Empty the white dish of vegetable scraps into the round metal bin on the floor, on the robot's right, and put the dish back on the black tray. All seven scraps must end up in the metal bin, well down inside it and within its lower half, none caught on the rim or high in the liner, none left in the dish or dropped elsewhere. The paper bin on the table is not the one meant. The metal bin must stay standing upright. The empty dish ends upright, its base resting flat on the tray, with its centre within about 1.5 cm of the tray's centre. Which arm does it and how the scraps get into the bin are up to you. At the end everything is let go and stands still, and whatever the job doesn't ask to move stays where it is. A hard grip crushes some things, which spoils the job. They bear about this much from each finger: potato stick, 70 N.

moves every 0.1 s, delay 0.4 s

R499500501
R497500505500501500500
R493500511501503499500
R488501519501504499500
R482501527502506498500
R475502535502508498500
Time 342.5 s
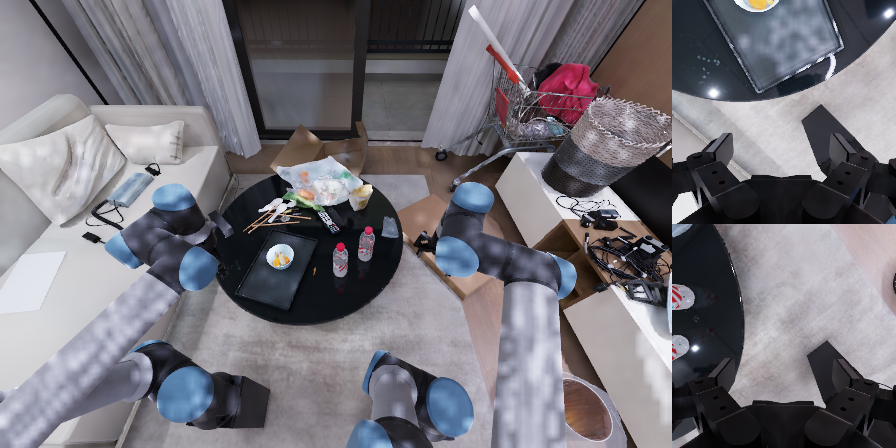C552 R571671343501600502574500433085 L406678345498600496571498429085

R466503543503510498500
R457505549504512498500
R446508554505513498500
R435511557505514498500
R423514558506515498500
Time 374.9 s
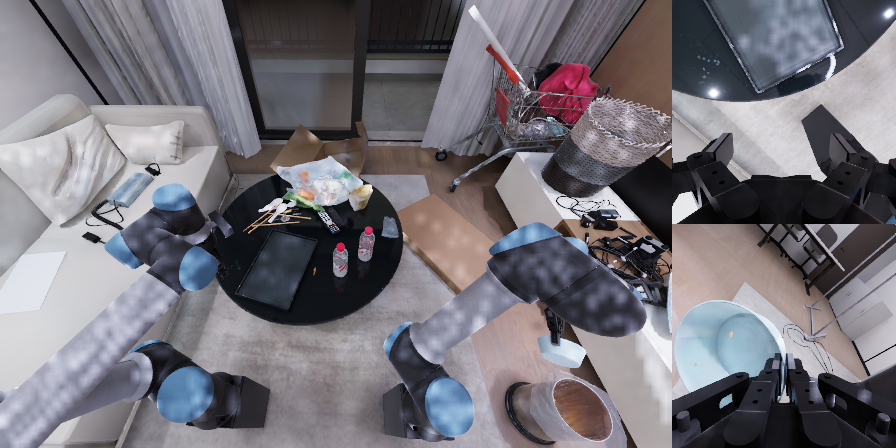C552 R663708302475536410425435494004 L406678345498600496571498429085

R436448540527499488496
R450460530521499491496
R450459531521499491496
R448458532521499491496
R443454535523499490496
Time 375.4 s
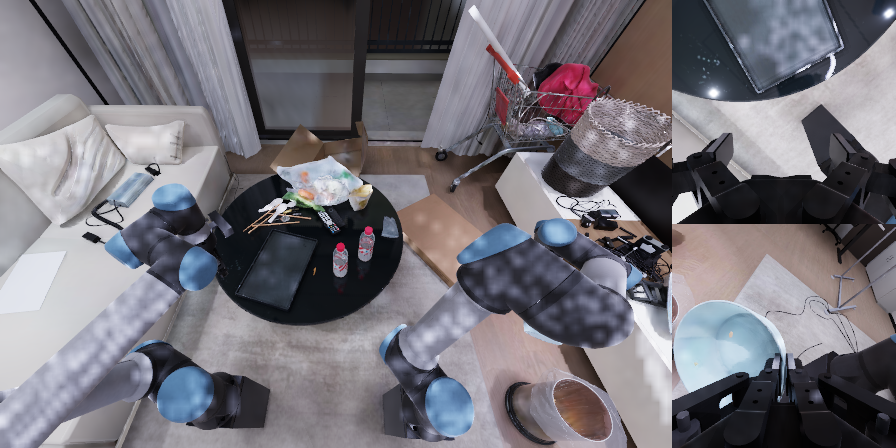C552 R649696312481557420418446481004 L406678345498600496571498429085

R439450538525499489496
R436448540527499488496
R450460531521499491496
R450459531521499490496
R449457532522499490496
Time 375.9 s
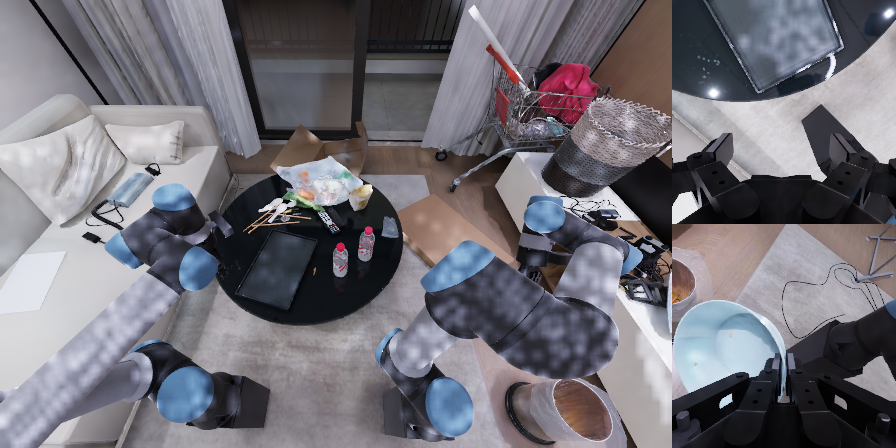C552 R633683323489575435413461470004 L406678345498600496571498429085

R444452536524499489496
R439448539526499488496
R452459531520500491496
R451457531521500491496
R449456533522500491496
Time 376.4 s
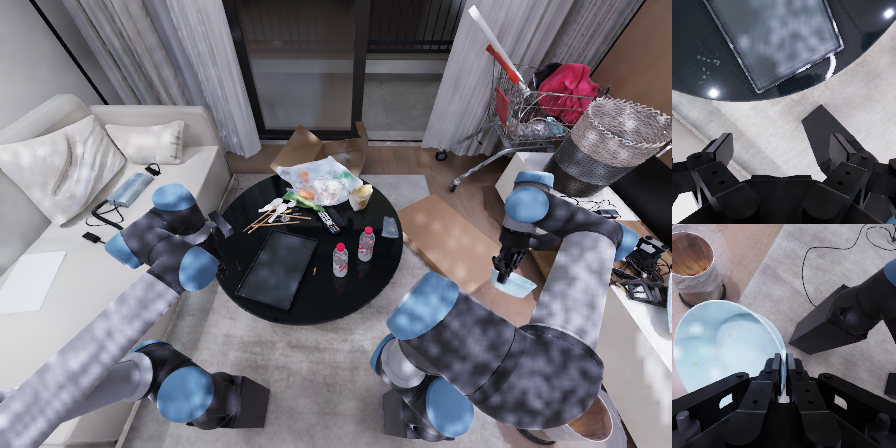C552 R617671334499589454410479462004 L406678345498600496571498429085

R444451536524499490496
R440447539526499489496
R452458531520499491496
R451457531521500491496
R452458530521500491496
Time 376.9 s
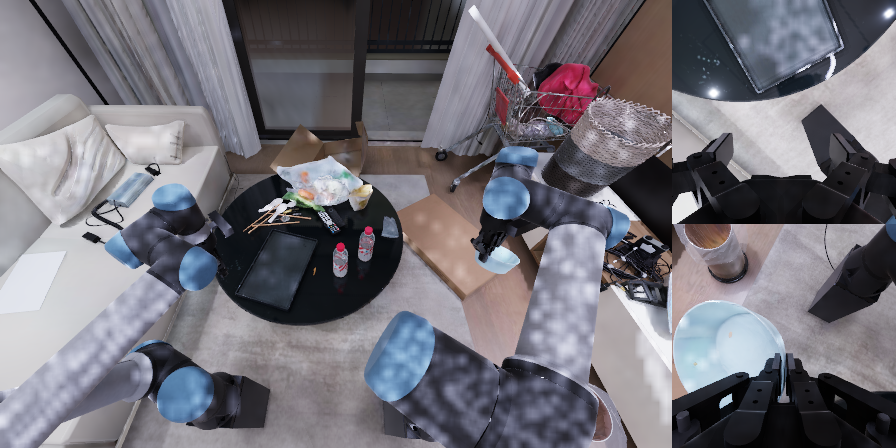C552 R602658346509596474409498459004 L406678345498600496571498429085

R450456532522500491496
R453458530520500491496
R457461527519499492496
R470471519513500494496
R480480512509500496496
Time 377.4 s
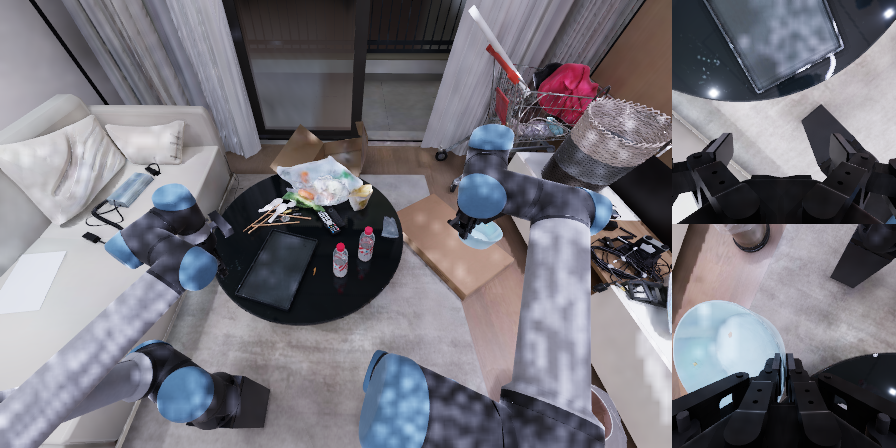C552 R587645356520598496410517459004 L406678345498600496571498429085

R489488506505500498496
R495493503503500499496
R498495501
R500497500
R500497500
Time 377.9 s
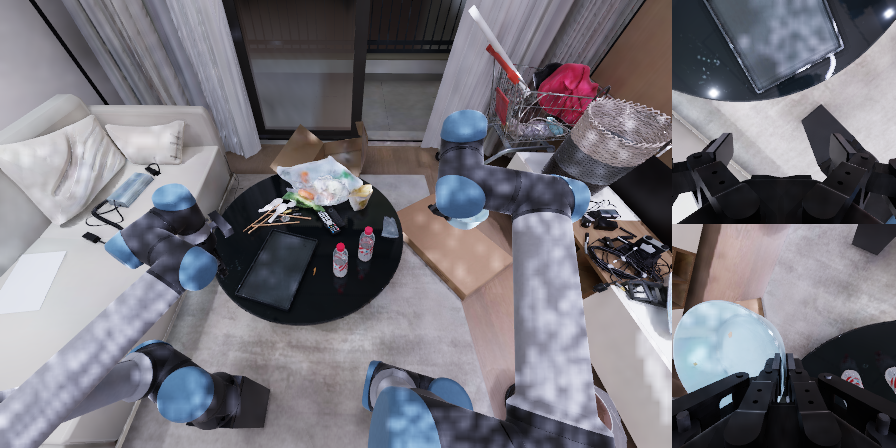C552 R577636363527596510412529462004 L406678345498600496571498429085

R501498499
hold
hold
hold
hold
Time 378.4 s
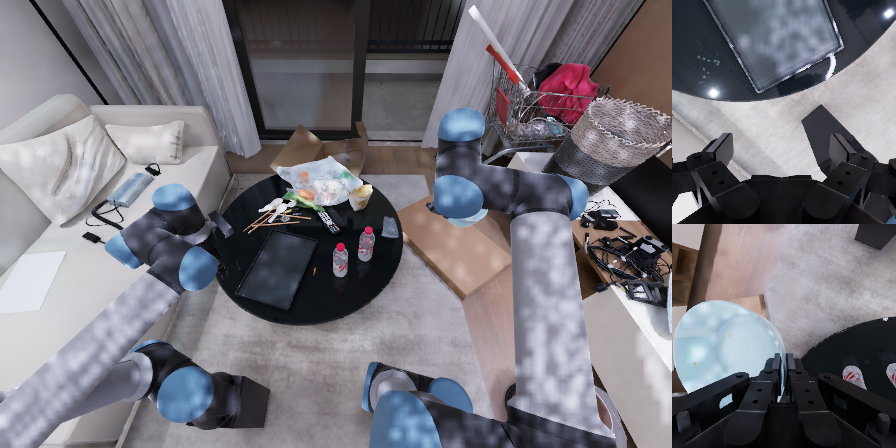C552 R576635364527596511412529463004 L406678345498600496571498429085

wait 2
R496504506500498500496
R483513522500493500496
R461529546500486500496
R430549570499476500496
R394572589499467500496
R406563573499472500496
R427549552500479500496
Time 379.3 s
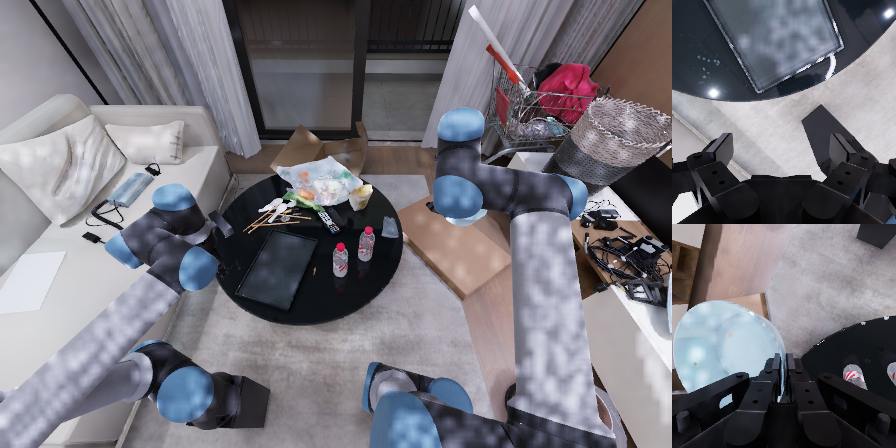C552 R575636366527595513413530460004 L406678345498600496571498429085

R401564552500474500496
R363588552500467500496
R378578542499471500496
R403562529499477500496
R375580519499472500496
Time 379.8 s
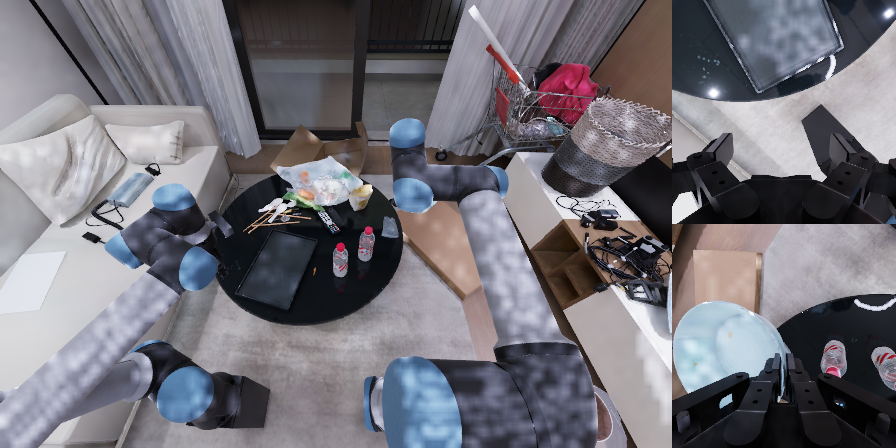C552 R549654390523595520429530437004 L406678345498600496571498429085

R403563511499479500496
R359592501499470500496
R387575496500476500496
R413558493500481500496
R386579478500475500496
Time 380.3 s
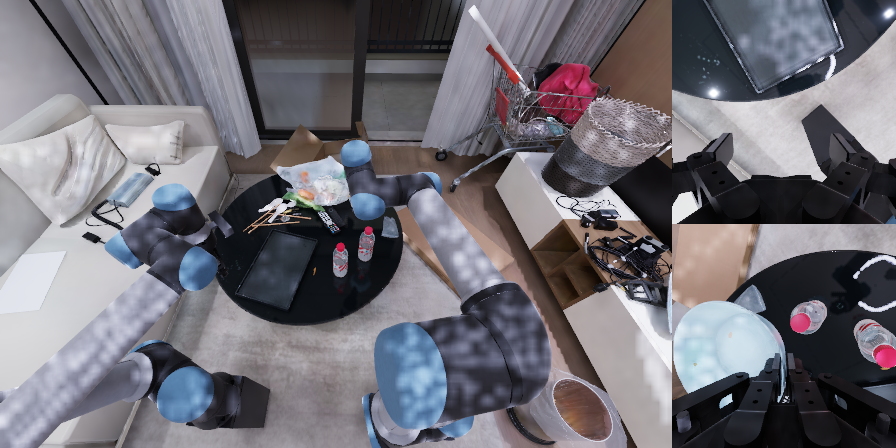C552 R515676402516595525449530419004 L406678345498600496571498429085

R411563479499481500496
R377590460499473500496
R403572465499479500496
R384589446499474500496
R413569455500480500496
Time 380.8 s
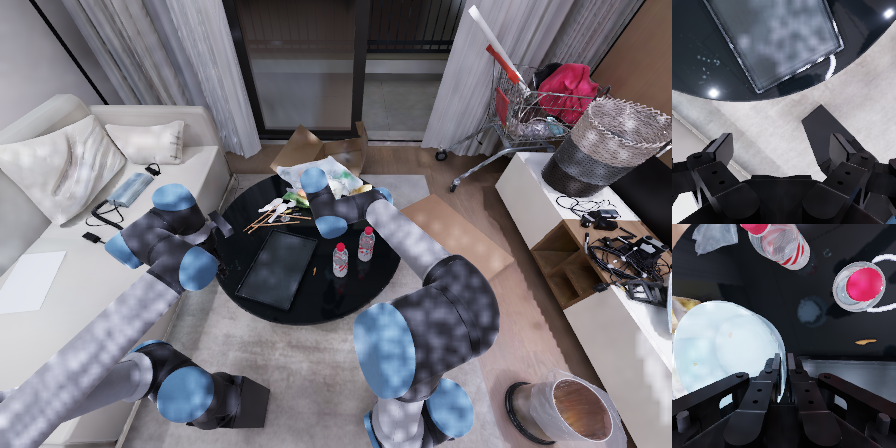C552 R486695401510595529468530410004 L406678345498600496571498429085

R405578442500477500496
R431559454500483500496
R432561449500483500496
R445551455499486500496
R460539465499490500496
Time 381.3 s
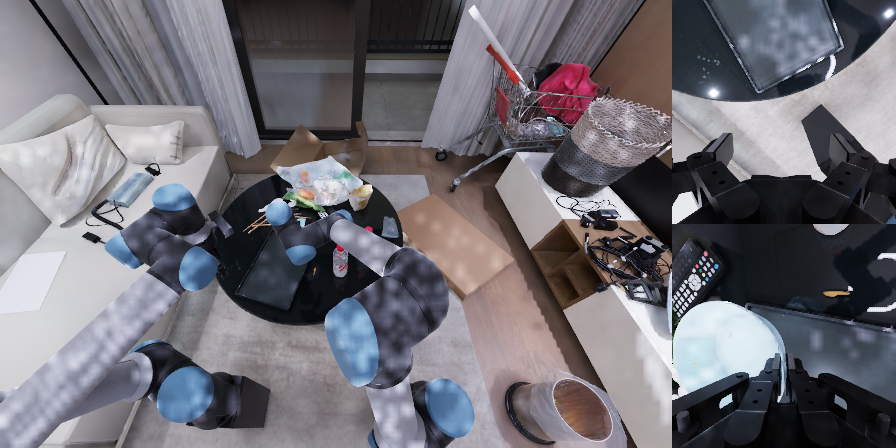C552 R452719389503595530491530405004 L406678345498600496571498429085

R474526476499493500496
R486516485499496499496
R493510491
R496507494
R498505496
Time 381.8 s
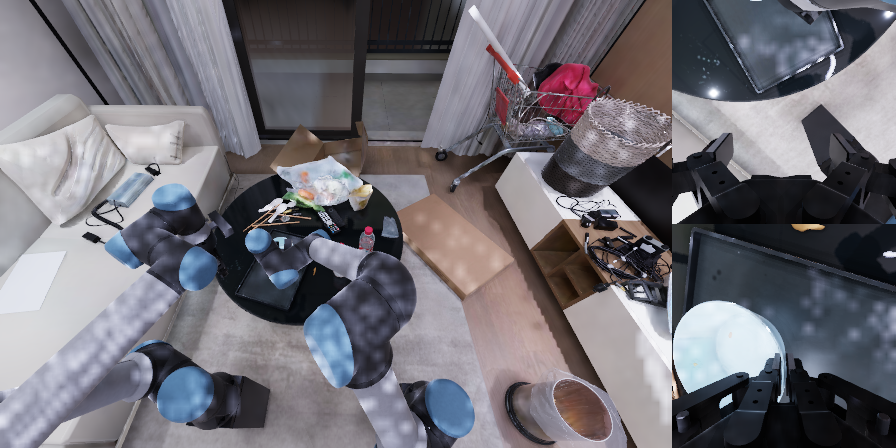C552 R438731379499595530503530405004 L406678345498600496571498429085

R498503497
R499502498
hold
hold
hold
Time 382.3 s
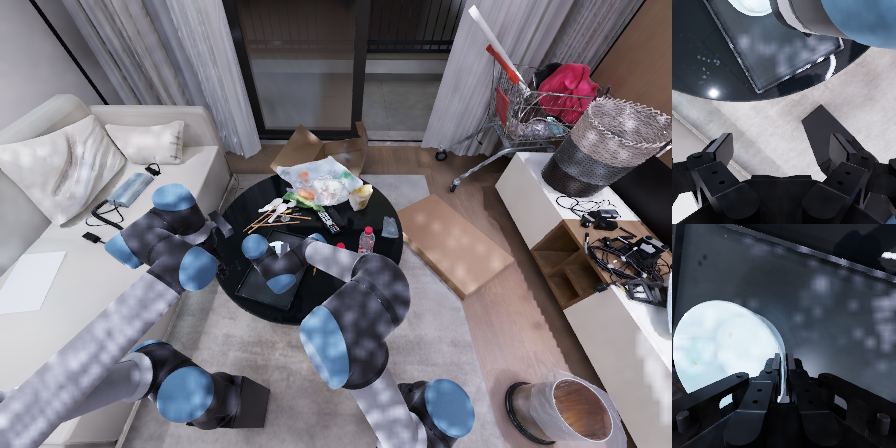C552 R436734377499595530505530405004 L406678345498600496571498429085

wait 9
R500502499
R501506498500501501496
R501508497
R501509496
R501511496500502500496
R501512495
R501513495
R500513495
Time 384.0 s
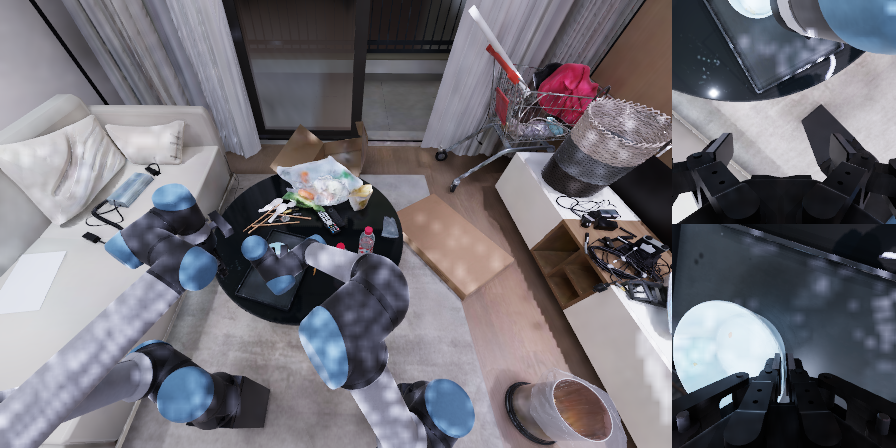C552 R436735376498595530504530405004 L406678345498600496571498429085

R500512495
R500510495
R500510495
R500510496500501500496
R500510496
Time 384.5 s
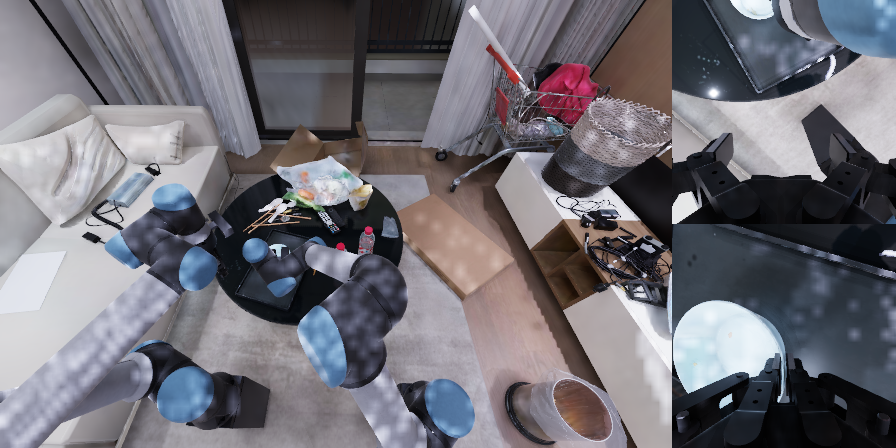C552 R436737376499595530503530405004 L406678345498600496571498429085

R500510496
R500509496
R500509496
R500509496
R500509496
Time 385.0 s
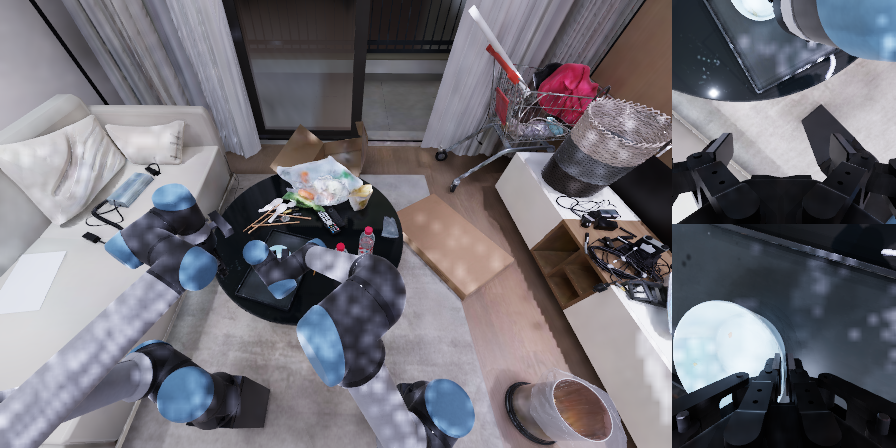C552 R436738376499595531502531405004 L406678345498600496571498429085

R500509496
R500508496499500499496
R500508496
R500508496
R500508496
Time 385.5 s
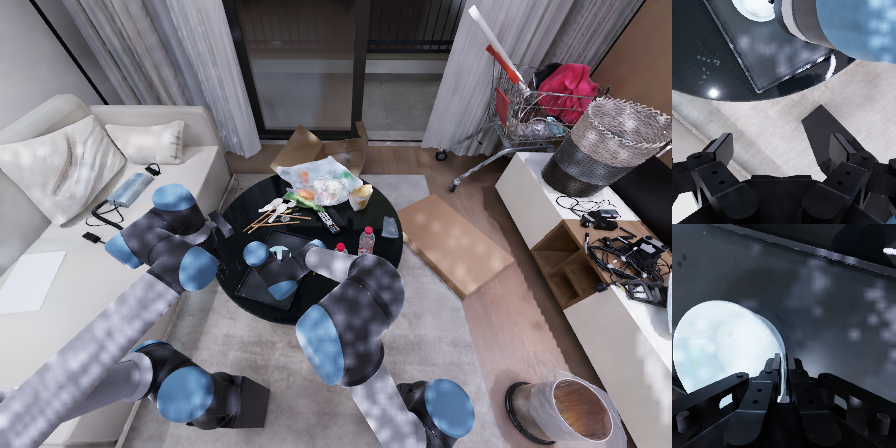C552 R436740376499595531502531405004 L406678345498600496571498429085

R499508497499501499496
R499508497
R499507497
R499506497
R499505497
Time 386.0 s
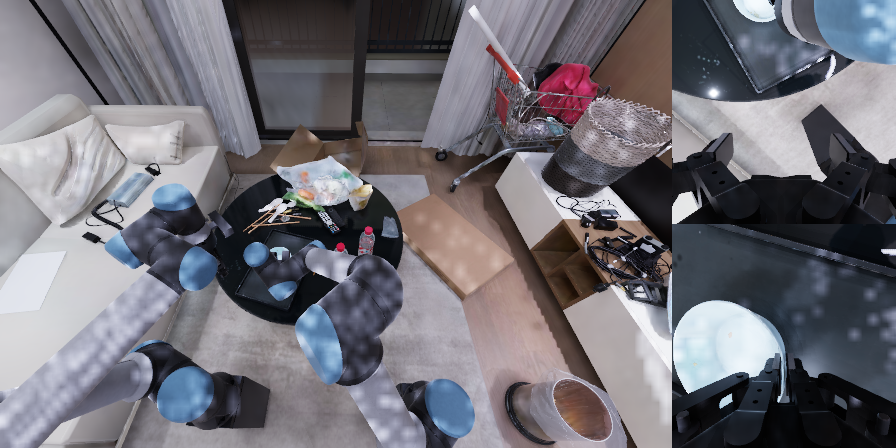C552 R436741375499595530501530405004 L406678345498600496571498429085

R499504497
R499503498
R500502498
hold
hold
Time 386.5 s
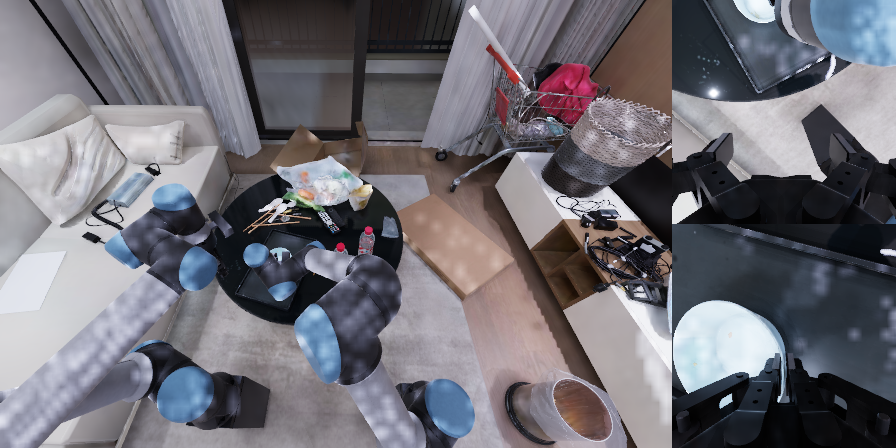C552 R436742375500595530500530405004 L406678345498600496571498429085

hold
R500500500500500500520
R500500500500500500520
R500500500500500500520
R500500500500500500520
R500500500500500500514
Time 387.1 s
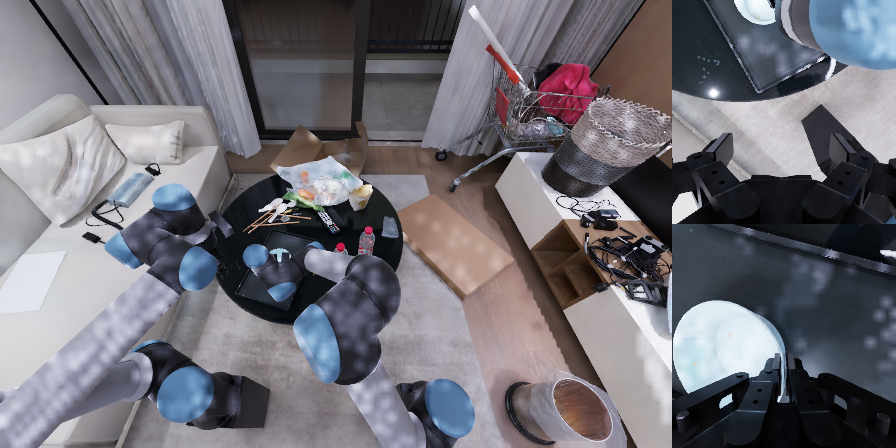C552 R436743374500596530501530404004 L406678345498600496571498429085

hold
hold
hold
hold
hold
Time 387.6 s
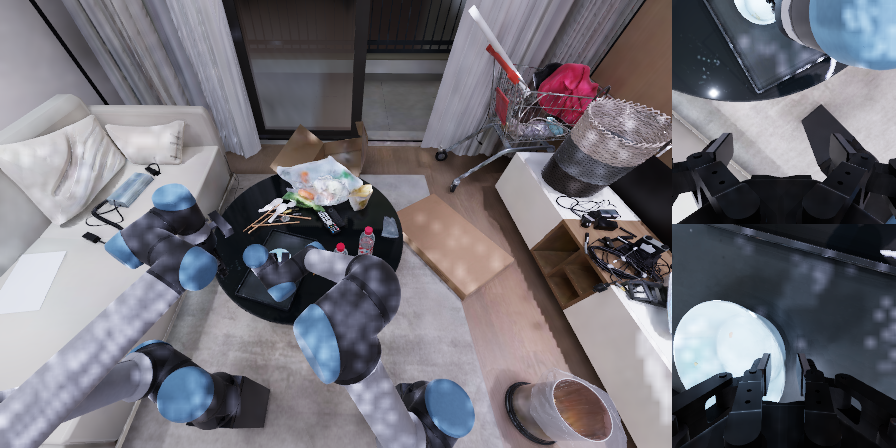C552 R436743374500596530501530404024 L406678345498600496571498429085

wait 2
R500497499
R500493498
R501485495500500500512
R501477492500500500512
R501466488501500501526
R501457483501500501526
R501448477501500501538
R501441472500500500531
R501442470500500500537
R501445469500500500529
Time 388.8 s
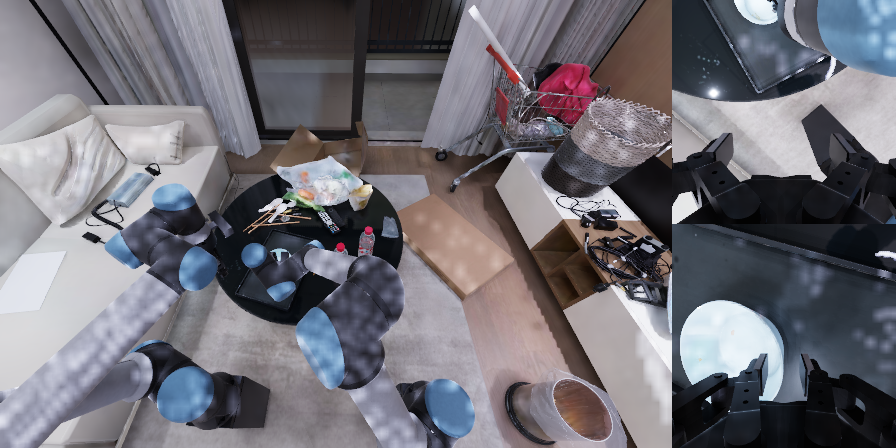C552 R436737372500596529501529404035 L406678345498600496571498429085

R501455472500500500528
R501463476500500500518
R501474483501500500512
R501483489501500501506
R500489494
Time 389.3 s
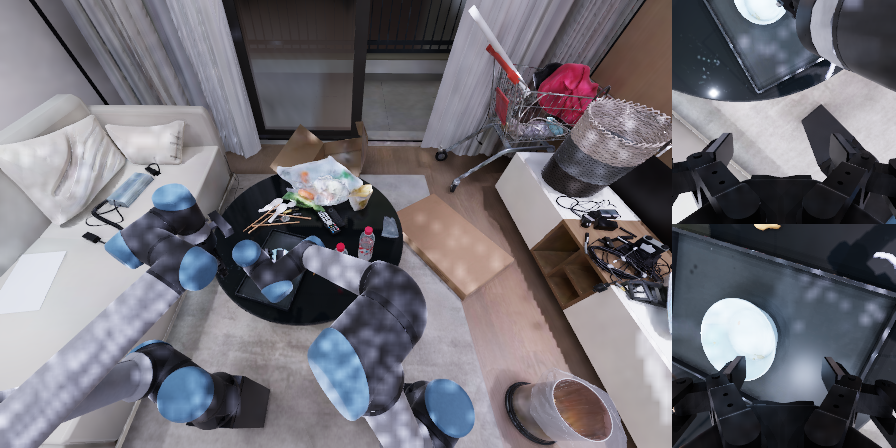C552 R436722364500596529501529404073 L406678345498600496571498429085

R500493497
R500495499
R500496500
R500497500
R500498500
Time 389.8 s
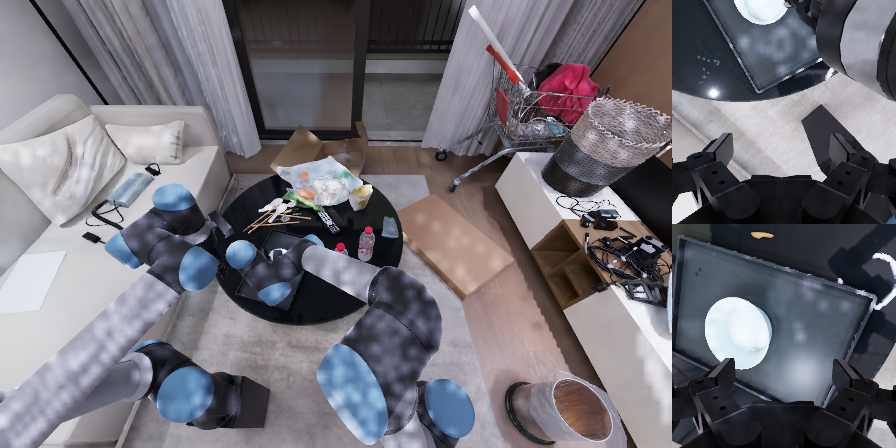C552 R436716360500595530501530405085 L406678345498600496571498429085

hold
hold
hold
hold
hold
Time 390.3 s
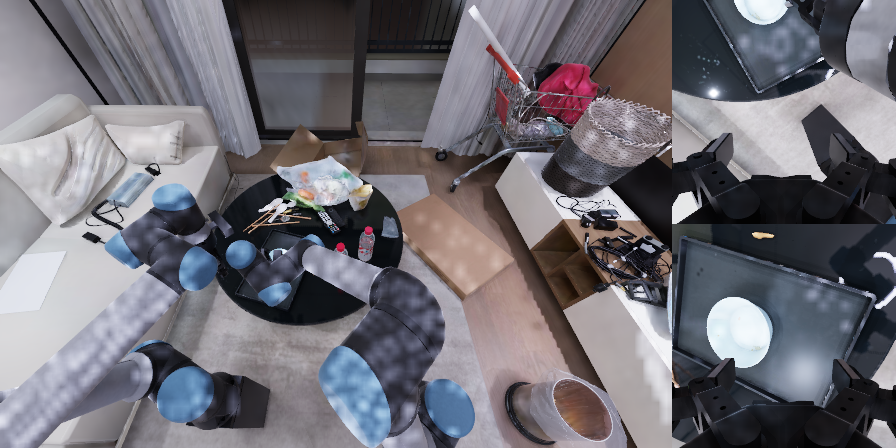C552 R436715360499595530501530405085 L406678345498600496571498429085

hold
hold
hold
hold
hold
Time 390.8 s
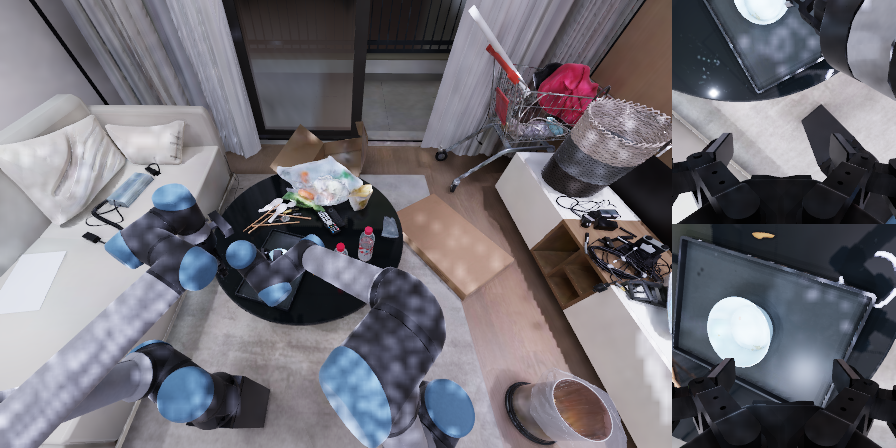C552 R436715360499595530501530405085 L406678345498600496571498429085

hold
hold
hold
hold
hold
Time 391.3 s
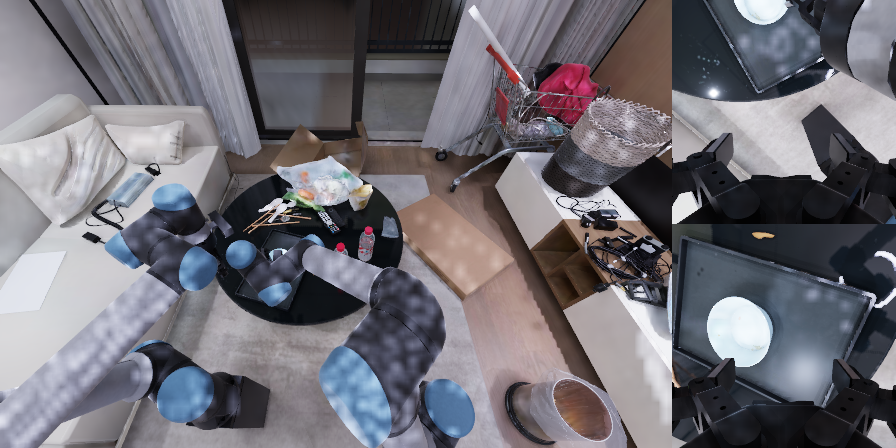C552 R436715360499595530501530405085 L406678345498600496571498429085

done
